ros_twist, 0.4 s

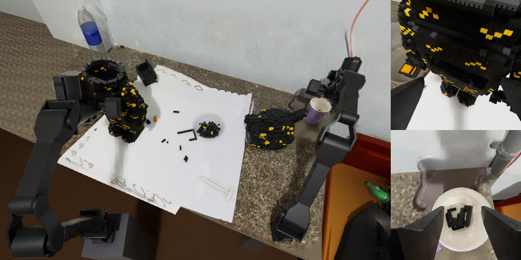R 518 -580 143, 47 -24 -85, -46 -89 0, 41. L 355 316 290, 77 1 -64, 1 -100 -1, 86. Camera -133 -1 861, 56 -1 -83, -1 -100 1

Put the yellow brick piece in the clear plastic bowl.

right_twist: {linear: {x: 0.028, y: 0.036, z: -0.006}, angular: {x: -0.02, y: -0.03, z: 0.06}}
right_gripper: {position: 0.041}
left_twist: {linear: {x: 0.000, y: 0.000, z: 0.000}, angular: {x: 0.00, y: 0.00, z: 0.00}}
left_gripper: {position: 0.086}
